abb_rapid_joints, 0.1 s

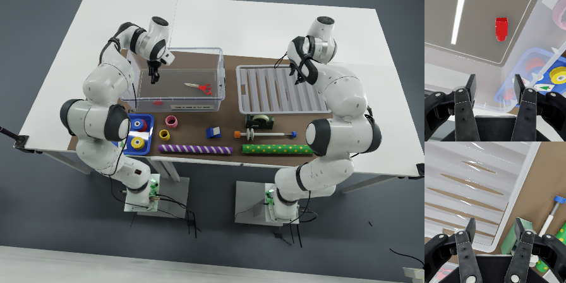R joints -4 -2 3 -107 0 106 67, 556 -397 248, 0 1 -100, -91 -41 0, 59. L joints -18 -3 1 -110 16 98 49, 508 369 229, -11 32 -94, -91 -40 -3, 53. Camera -240 -4 1171, 39 2 -92, 7 -100 1
T_ROB_R: MoveAbsJ [-3.6,-1.6,3.1,-107.4,0.2,105.8,67.2], vmax, fine, tool0;
T_ROB_R: g_MoveTo 59.2;
T_ROB_L: MoveAbsJ [-17.8,-2.7,0.9,-110.2,16.5,98.2,48.8], vmax, fine, tool0;
T_ROB_L: g_MoveTo 53.5;

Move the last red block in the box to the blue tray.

T_ROB_R: g_MoveTo 58.9;
T_ROB_L: MoveAbsJ [-20.4,10.2,-0.9,-108.2,20.0,100.5,41.8], vmax, fine, tool0;
T_ROB_L: g_MoveTo 54.1;
